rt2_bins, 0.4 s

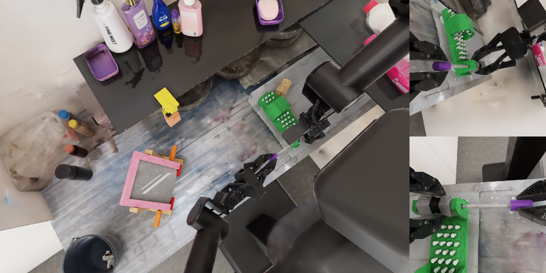R 139 -274 72, -18 -8 -98, 98 -1 -18, 34. L 141 -116 65, 8 -95 -30, -97 0 -26, 18. Camera 188 155 950, 18 -12 -98, -56 -83 0

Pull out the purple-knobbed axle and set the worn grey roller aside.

0 128 128 144 128 128 128 255 128 128 128 128 128 128 255
